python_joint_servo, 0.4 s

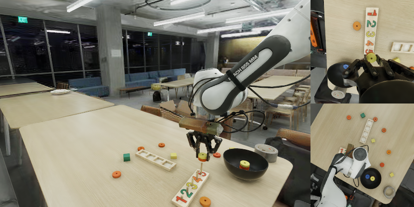R joints -2 2 1 -134 0 136 80, 503 -8 96, -3 1 -100, 99 16 -3, 37. Camera 198 563 485, 68 -68 -26, -71 -70 -2
arm.servo_j([-0.032, 0.034, 0.015, -2.340, -0.005, 2.369, 1.396])
arm.gripper.move(0.037)

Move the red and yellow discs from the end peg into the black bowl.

arm.servo_j([-0.090, -0.119, -0.039, -2.499, -0.015, 2.388, 1.293])
arm.gripper.move(0.017)
